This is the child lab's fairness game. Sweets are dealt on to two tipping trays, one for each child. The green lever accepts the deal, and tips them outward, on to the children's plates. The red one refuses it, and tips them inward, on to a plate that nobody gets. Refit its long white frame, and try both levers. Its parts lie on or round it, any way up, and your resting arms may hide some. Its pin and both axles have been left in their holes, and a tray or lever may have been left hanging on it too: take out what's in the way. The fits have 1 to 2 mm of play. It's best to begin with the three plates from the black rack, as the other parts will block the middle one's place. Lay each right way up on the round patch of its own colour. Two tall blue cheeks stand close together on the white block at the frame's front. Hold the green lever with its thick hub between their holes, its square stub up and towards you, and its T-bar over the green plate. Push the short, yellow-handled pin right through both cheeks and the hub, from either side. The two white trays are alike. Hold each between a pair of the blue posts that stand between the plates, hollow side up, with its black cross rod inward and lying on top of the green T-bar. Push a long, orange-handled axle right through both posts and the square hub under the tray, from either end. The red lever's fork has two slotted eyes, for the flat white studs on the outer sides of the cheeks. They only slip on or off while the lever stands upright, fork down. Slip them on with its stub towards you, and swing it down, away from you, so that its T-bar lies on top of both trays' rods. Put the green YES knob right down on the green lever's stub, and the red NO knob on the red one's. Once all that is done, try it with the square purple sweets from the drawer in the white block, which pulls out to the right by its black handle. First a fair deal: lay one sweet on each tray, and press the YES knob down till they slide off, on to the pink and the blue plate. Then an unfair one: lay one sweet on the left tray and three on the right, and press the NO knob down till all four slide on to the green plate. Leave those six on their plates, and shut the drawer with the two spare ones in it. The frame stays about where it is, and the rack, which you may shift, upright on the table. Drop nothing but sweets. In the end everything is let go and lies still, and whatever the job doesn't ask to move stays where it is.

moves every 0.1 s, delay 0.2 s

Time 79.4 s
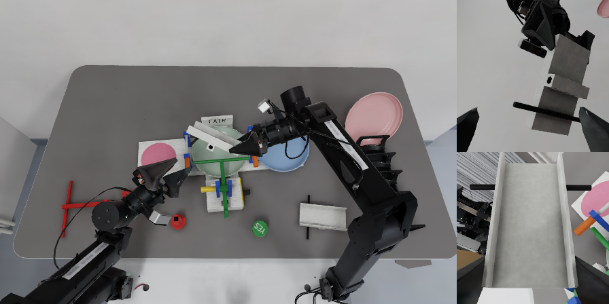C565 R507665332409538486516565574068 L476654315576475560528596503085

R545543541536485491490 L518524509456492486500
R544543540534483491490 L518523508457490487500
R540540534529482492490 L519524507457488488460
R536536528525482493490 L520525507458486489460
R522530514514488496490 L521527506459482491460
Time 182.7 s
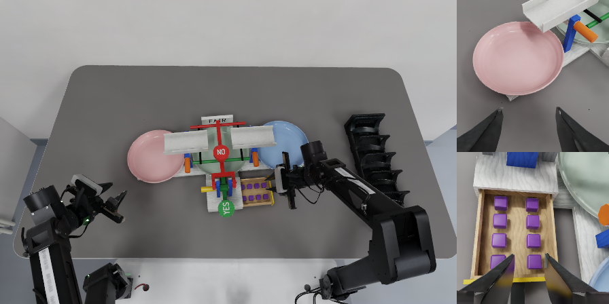C565 R532712320435575509495484599026 L425684310537565567587501451044

hold
hold
hold
R494508501
R487516503500501500500
R485518503
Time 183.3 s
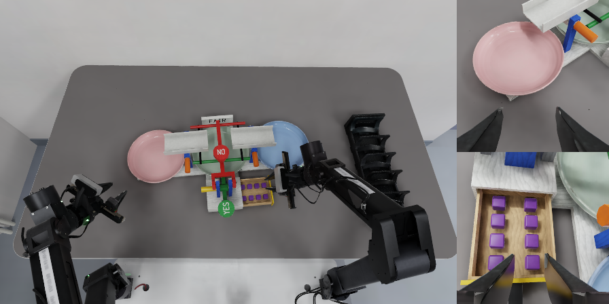C565 R531712320435575509495484599026 L425684310537565567587501451044

R488514505
R490510505
R491510503
R494506501500501500474
R499503501500501500474
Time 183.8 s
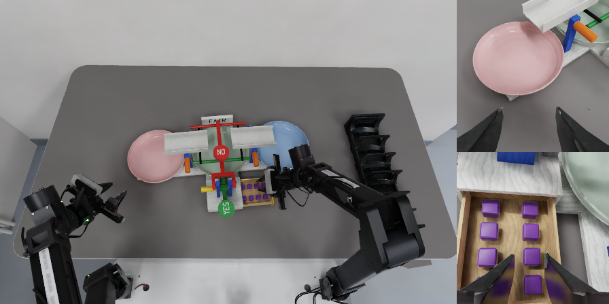C565 R525719321435575509495484599026 L425684310537565567587501451044

R501502501500501500486
R501501500500500500486
R501501500500500500486
R509493499
R516485498
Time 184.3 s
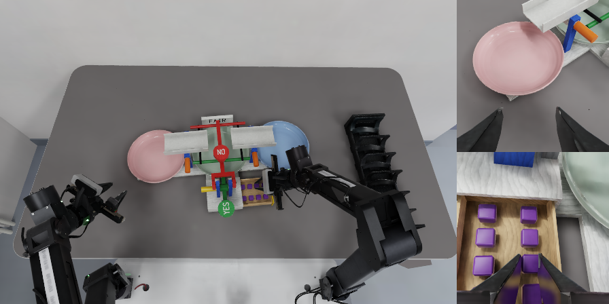C565 R525720321434575510496484599015 L425684310537565567587501451044

R519479497
R515478497
R509486499
R502492500
R498495501
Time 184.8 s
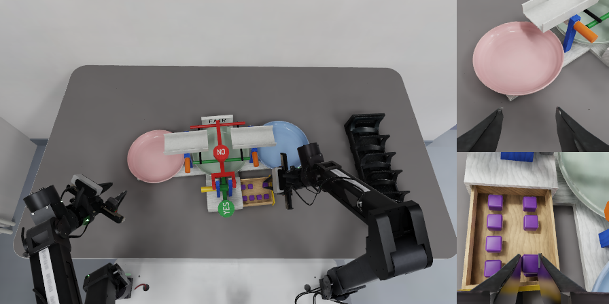C565 R532714320435576510497484599015 L425684310537565567587501451044

R498494502
R498495501
R498495501
R498496501
R499497501
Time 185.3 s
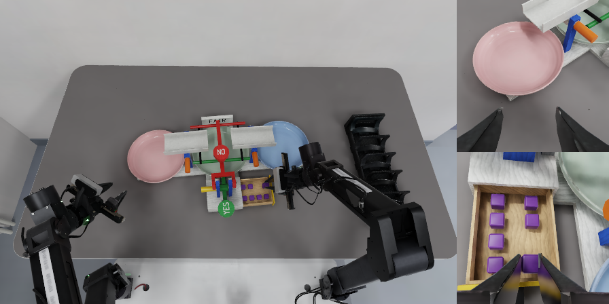C565 R532714320435575509496484599015 L425684310537565567587501451044

R500498501
hold
hold
hold
hold
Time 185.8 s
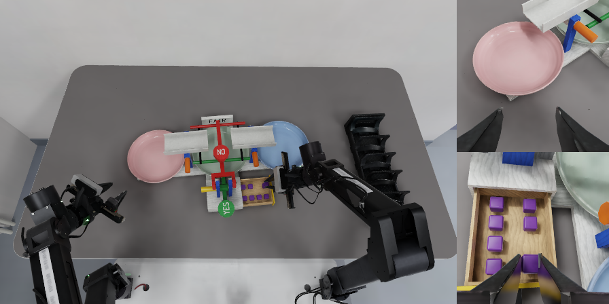C565 R532713320434575510496484599015 L425684310537565567587501451044

R498486503
R497473506500501499490
R496452507
R497441504498502498490
R492437505495506496490
R486439507493509494490
R472458522491517491490
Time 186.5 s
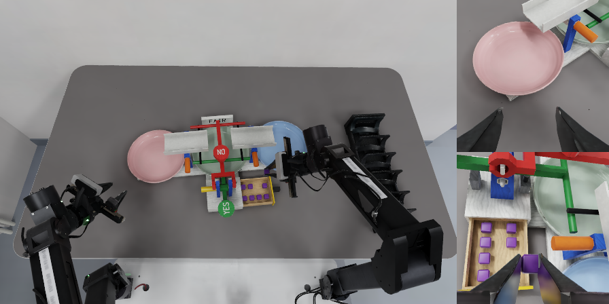C565 R529689325435575512498482598015 L425684310537565567587501451044

R462477536489524489490
R452496541490528491490
R448501541493531493490
R442503536496531497490
R439503532498532500490
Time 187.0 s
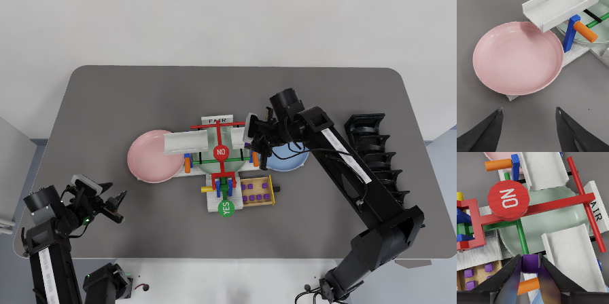C565 R509675340449584521526491596015 L425684310537565567587501451044

R435503525499532504490
R432503520501533506490
R431505512502532510490
R432508505502532512490
R452526505502524510490
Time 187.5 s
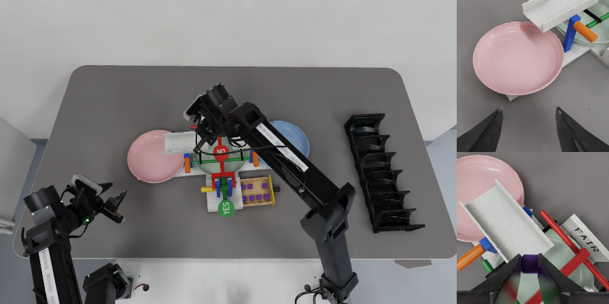C565 R476676350459581541565495576015 L425684310537565567587501451044

R472544507502517507490
R491546511502511504490
R497536512503507502490
R498523509504504502490
R499515508504503501490
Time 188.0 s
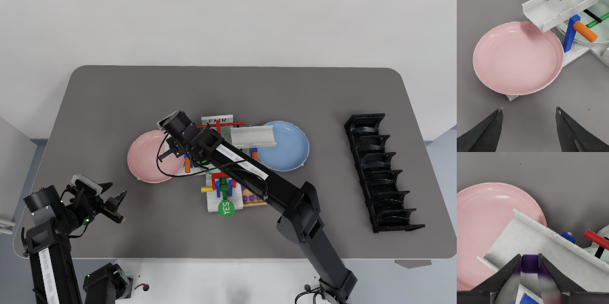C565 R462693349461578549580502560015 L425684310537565567587501451044

R500508507503503501514
R500502506503502501512
R501501505502502500510
R501501505
R501501505
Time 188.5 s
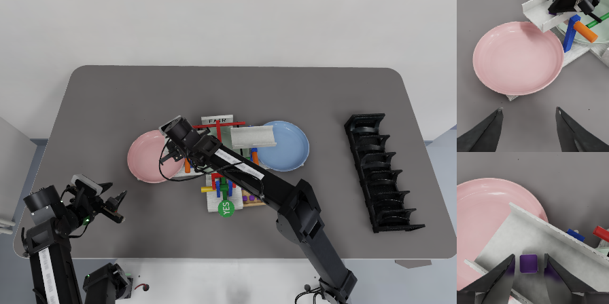C565 R462697350461577550580502560026 L425684310537565567587501451044

R501500505
R501500504
R500501503
R500501502
R500502501
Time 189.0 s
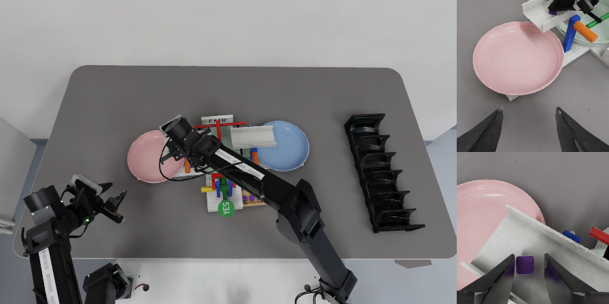C565 R462696351461576552581501559026 L425684310537565567587501451044

hold
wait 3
R501488499
R502474499
R518467490499494493500
R535468481498489487500
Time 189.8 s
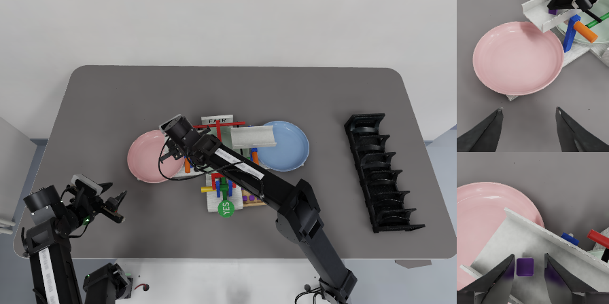C565 R462693351461576552581501559026 L425684310537565567587501451044

R551469472497482482500
R557469468497478481500
R562479463494475480500
R564487461493473480500
R564503460492472482500
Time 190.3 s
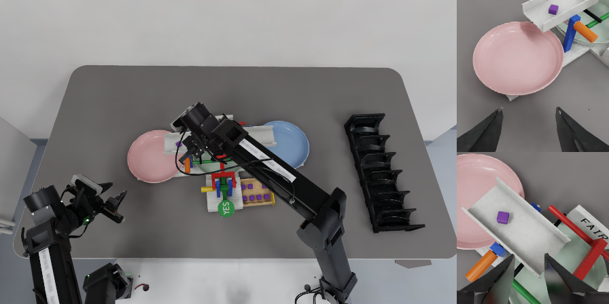C565 R484677341470586542563485576026 L425684310537565567587501451044

R563515461491471484500
R556531464491473487500
R551541467491475490500
R545547469492476494500
R543548472493477497500
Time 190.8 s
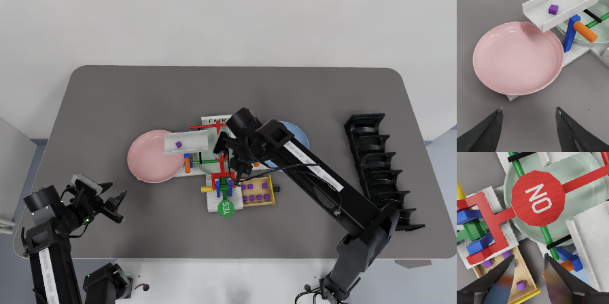C565 R513686325481596519527487595026 L425684310537565567587501451044

R539545474493479500500
R536543476493480501500
R526532480495484503500
R517522484496487503500
R506508490498492504500
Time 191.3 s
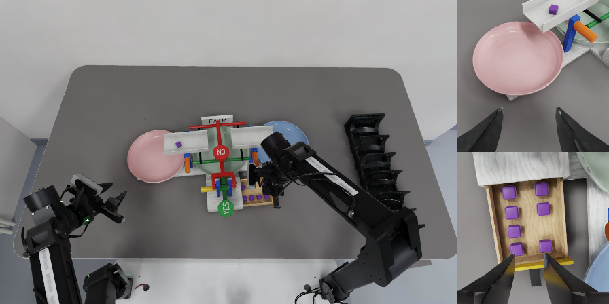C565 R533708314482598502499498600026 L425684310537565567587501451044

R500502492498495503500
R497498493498497503500
R498498493498498502500
R498498493
R498498493
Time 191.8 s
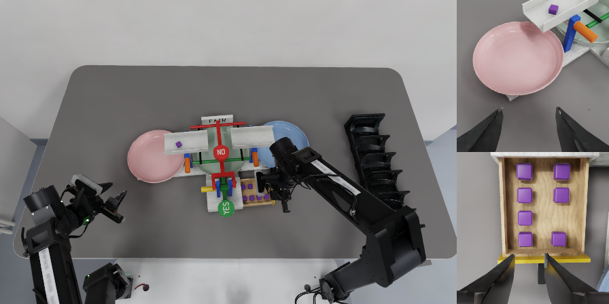C565 R535711314480598500493498600026 L425684310537565567587501451044

R499499494
R499500496
R500500497
R500500498
hold
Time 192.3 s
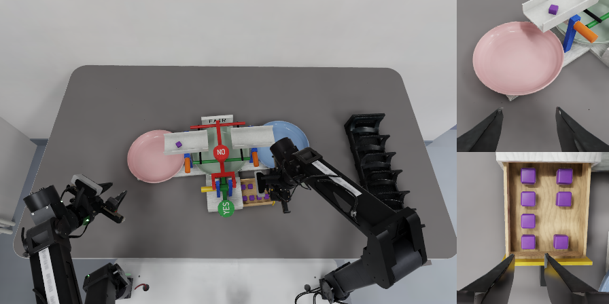C565 R535710313479598499492499600026 L425684310537565567587501451044

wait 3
R499511500
R498522500
R497525501
R495520503
R495516503
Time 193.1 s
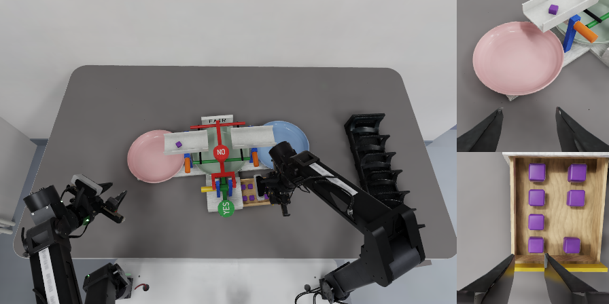C565 R535716311479598497491501600026 L425684310537565567587501451044

R496515503
R498510502501501500474
R500505502500501499474
R502503501500501499486
R502503501500501499487
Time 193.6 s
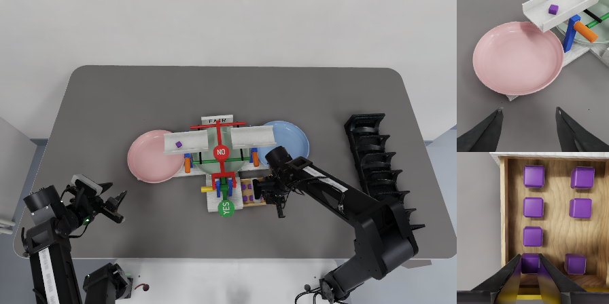C565 R533721312478597499491499600015 L425684310537565567587501451044

R502502501500501499487
R504492501
R507481501
R508473501
R506472503
R504483502
R502492502
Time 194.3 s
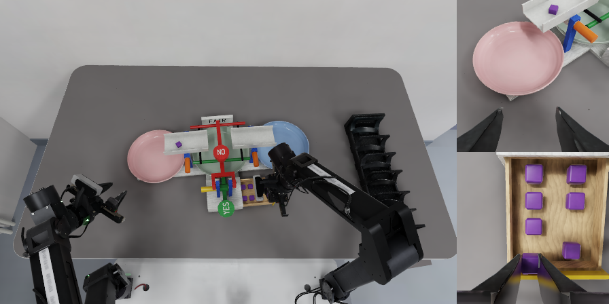C565 R535714312478598499492500600015 L425684310537565567587501451044

R501496503
R500496504
R500497503
R500498501
hold
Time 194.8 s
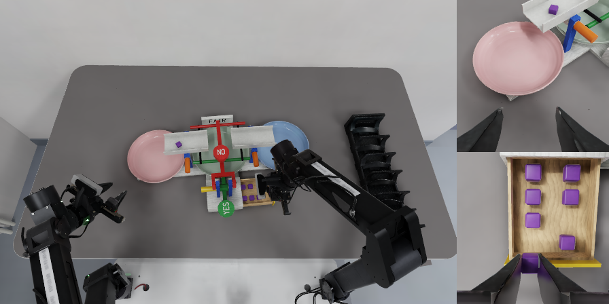C565 R535712312479598499492500600015 L425684310537565567587501451044

hold
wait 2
R497490511500502501490
R494480523500504501490
R490468538500508503490
R488461545498510504490
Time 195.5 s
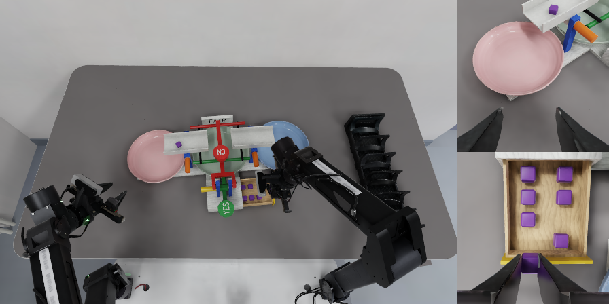C565 R534708317478598501493498600015 L425684310537565567587501451044

R486462552497512505490
R484468555497512505490
R484479556496513506490
R483487556496513506490
R488508537496509504490
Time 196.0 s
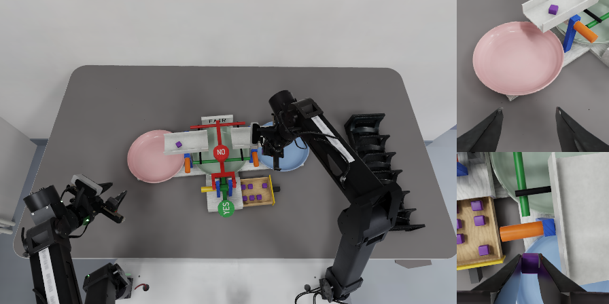C565 R528690345471596508511495599015 L425684310537565567587501451044

R493525517496505502490
R496526505496503501490
R497523504498502502490
R497516501499501502514
R497509501499500501512
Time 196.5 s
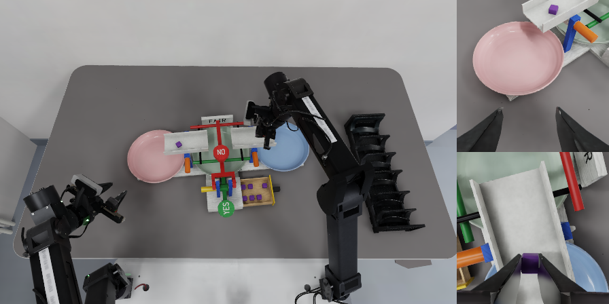C565 R525695355469595507519499598015 L425684310537565567587501451044

R497502501500500501510
R497501500
R497503499
R498503499
R498502499
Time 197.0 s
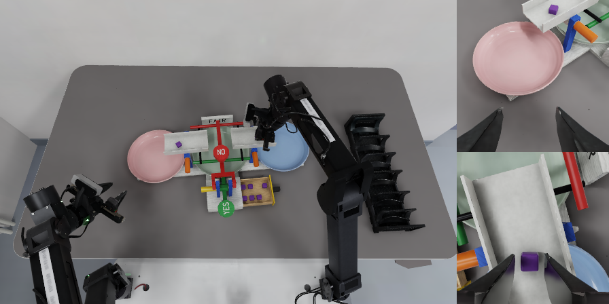C565 R525697356469595507519499598026 L425684310537565567587501451044

R498501499
hold
hold
hold
hold
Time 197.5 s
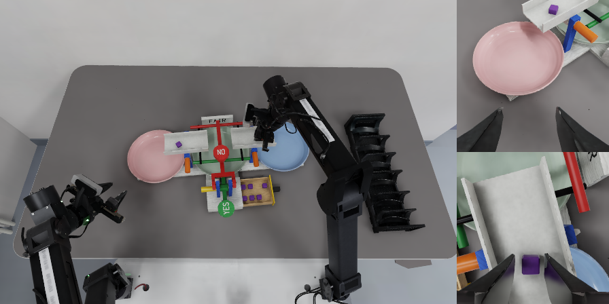C565 R525697356469595507519500598026 L425684310537565567587501451044

hold
R500488499
R500476498
R492474479501491498500
R485483459502482495500
R478490442504473492475
R477491438506470491475
